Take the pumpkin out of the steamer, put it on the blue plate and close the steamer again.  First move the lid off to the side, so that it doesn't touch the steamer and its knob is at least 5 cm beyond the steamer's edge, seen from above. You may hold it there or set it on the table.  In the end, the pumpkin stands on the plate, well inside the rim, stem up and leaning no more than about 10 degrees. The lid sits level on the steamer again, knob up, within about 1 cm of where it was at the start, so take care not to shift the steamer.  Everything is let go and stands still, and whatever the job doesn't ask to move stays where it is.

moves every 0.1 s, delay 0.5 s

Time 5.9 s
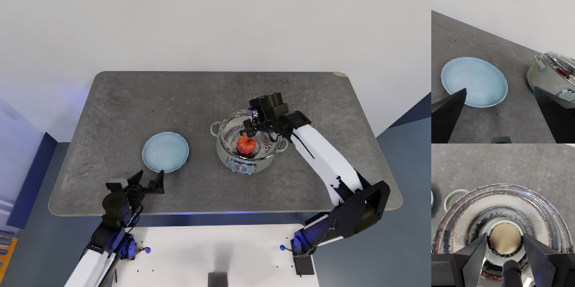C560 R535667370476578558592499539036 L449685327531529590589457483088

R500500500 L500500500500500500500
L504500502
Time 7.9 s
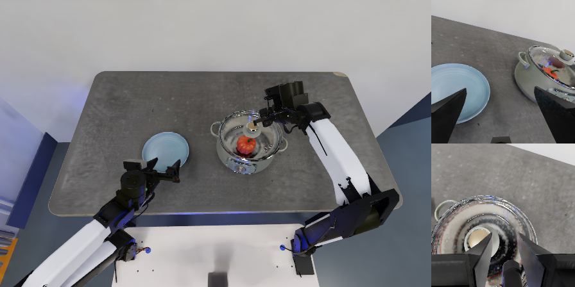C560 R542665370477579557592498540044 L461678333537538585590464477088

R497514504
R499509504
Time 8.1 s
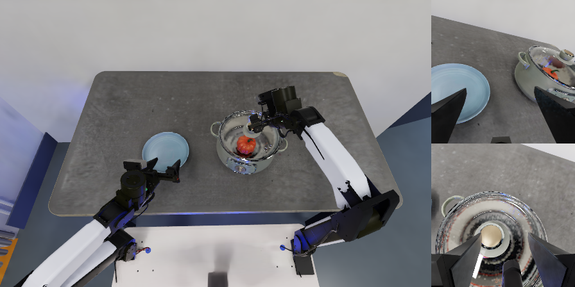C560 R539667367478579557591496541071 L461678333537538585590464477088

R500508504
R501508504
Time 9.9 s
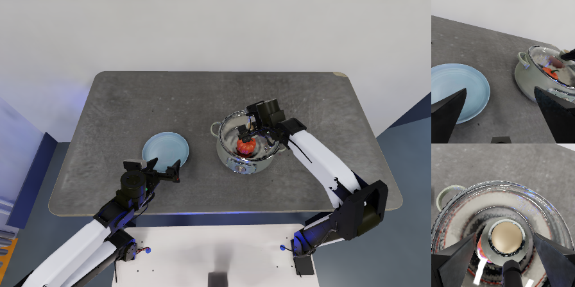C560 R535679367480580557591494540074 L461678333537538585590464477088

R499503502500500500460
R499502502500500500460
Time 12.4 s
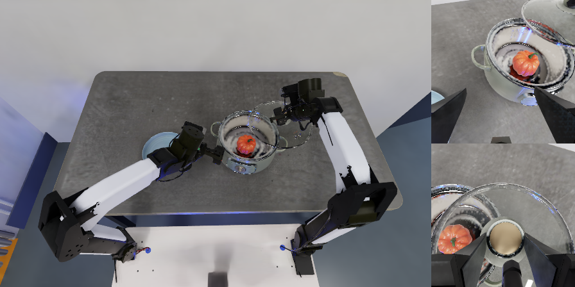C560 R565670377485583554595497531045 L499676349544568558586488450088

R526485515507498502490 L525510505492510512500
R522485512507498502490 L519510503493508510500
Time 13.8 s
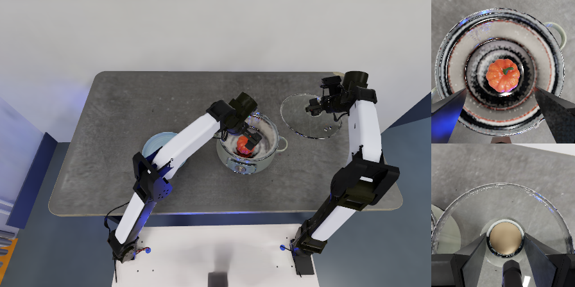C560 R594671387485581556597501524045 L526679361534588532569500428088

R495484505506496501490 L498506499
R495484505507496501490 L499503500
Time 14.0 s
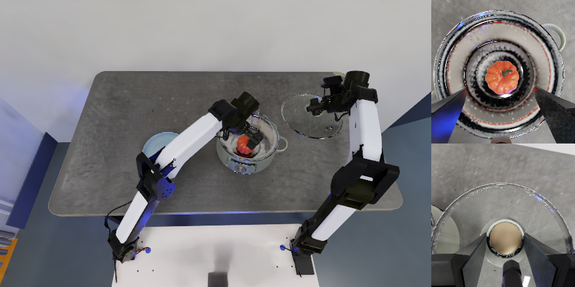C560 R595671387485582556597501524045 L528679361534588532569500428088

R495484505507497501490 L499502500
R495484505506497501490 L499503500
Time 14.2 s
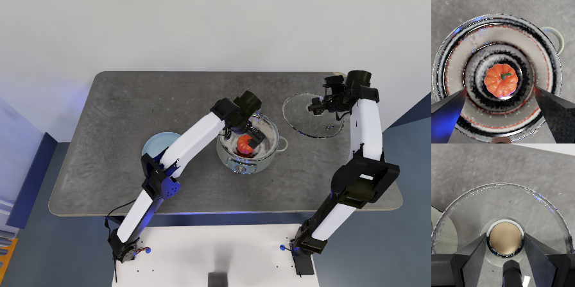C560 R597671388486582556597501524045 L529679361533589531568500427088

R496485504505498500490 L499502500
R497489502504498500490 L499502500
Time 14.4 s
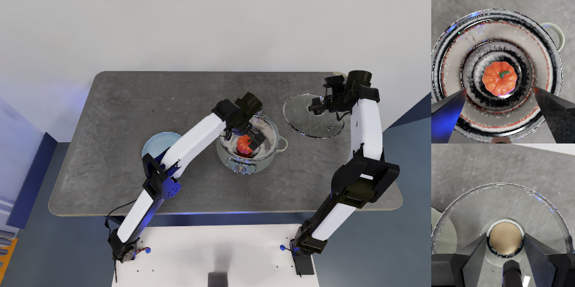C560 R597671388486582556597501524045 L529680361532589531568500427088

R498494501 L499502500
R499497501
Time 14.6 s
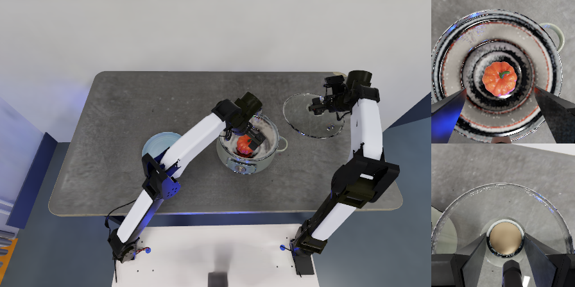C560 R596671388485581556597501525045 L529680361533589531568500427088

hold
hold
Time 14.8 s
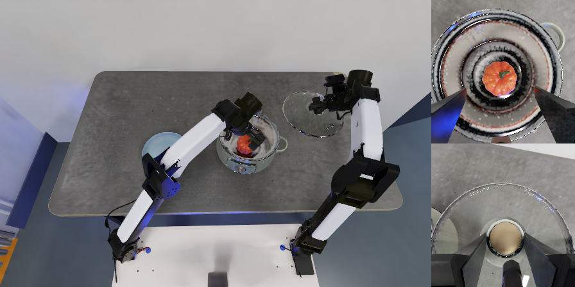C560 R596669389484580558597501526045 L529680361533589531568500427088

L504511504
L507520508499500501500
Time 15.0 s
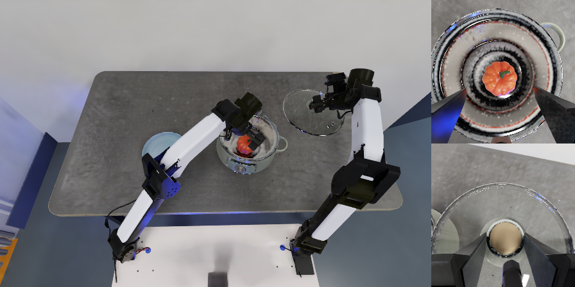C560 R595667389483578560596501527045 L529680361532589531568500427088

L510528511
L510529511
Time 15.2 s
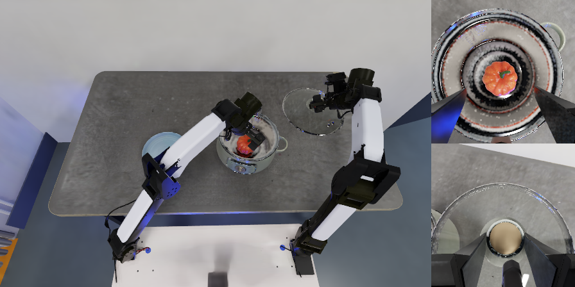C560 R595667389483578560596501527045 L529680361532590531568500427088

L509525509499500500500
L507522506499500501500
L504519503
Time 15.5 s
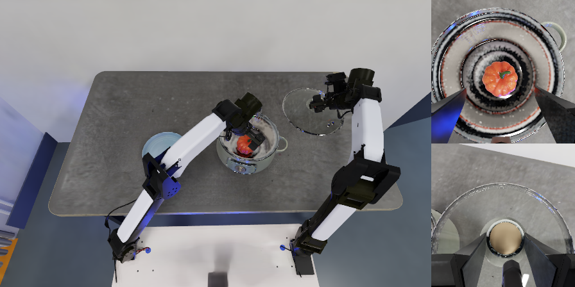C560 R595667389483578560596501527045 L530684362532590530568500427088

L503509503500500500500
L503507502
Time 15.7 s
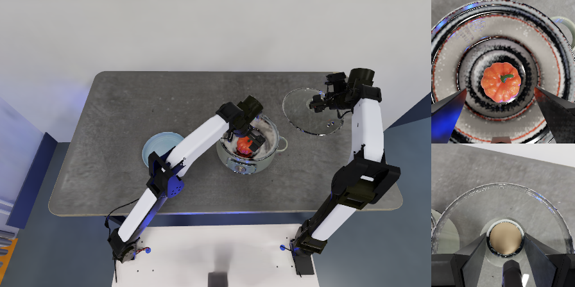C560 R595667389483578560596501527045 L531690364530591529569500427088

L502507501500500500500
L501508501
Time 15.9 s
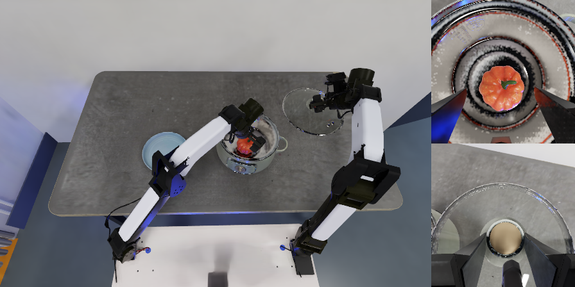C560 R595667389483578560596501527045 L532695365529591528569500427088

L502507501
L501507501
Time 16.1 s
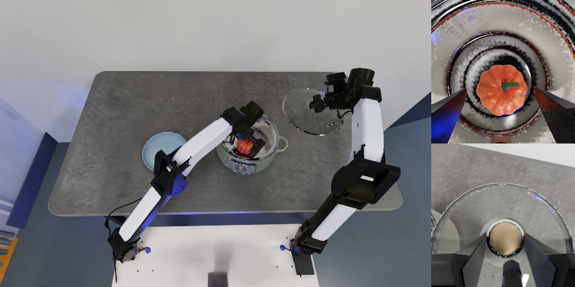C560 R595667389483578560596501527045 L532698365529592527569500427088

L502504502500500500500
L502503502
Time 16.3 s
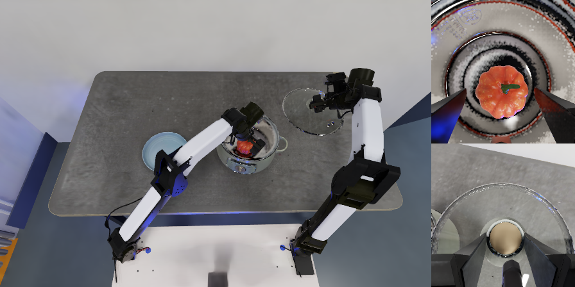C560 R595667389483578560596501527045 L532700365528592527569500427088

L501504501
L500504501
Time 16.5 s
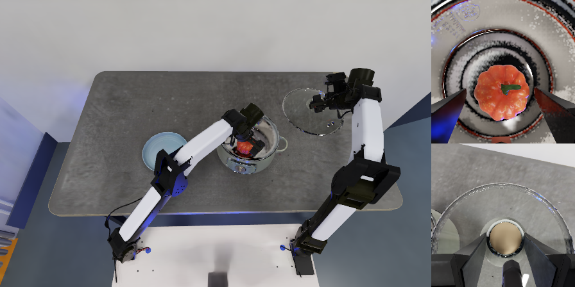C560 R595667389483578560596501527045 L532702365528592526569500427088

hold
hold
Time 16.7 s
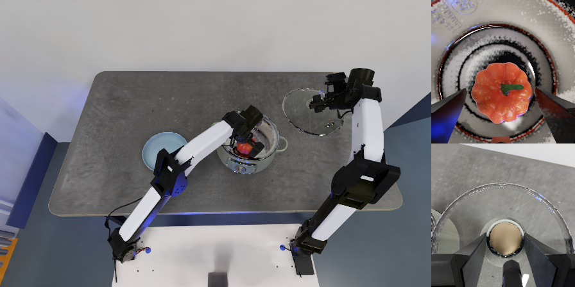C560 R595667389483578560596501527045 L533703365528592527569500427088

hold
hold
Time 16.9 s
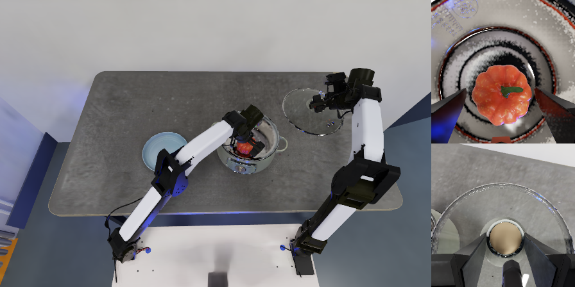C560 R595667389483578560596501527045 L532704365528592526569500427088

L501500500501500500460
L501500500500500500460
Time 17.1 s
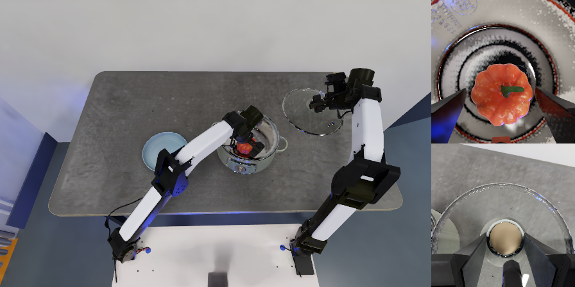C560 R595667389483578560596501527045 L532704365528592526569500427088

L500500500500500500460
L500500499500501500460
L500500499500500500460
L500500499500500500460
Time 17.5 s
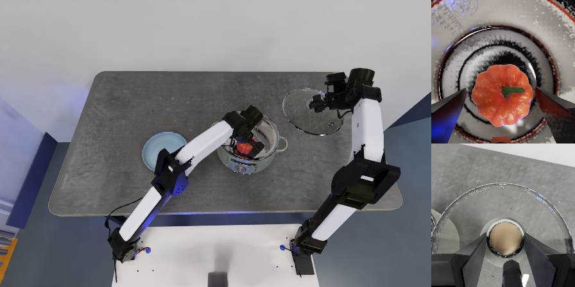C560 R595667389483578560596501527045 L533704365528592527569500427078

L500486499501500499490
L500471499
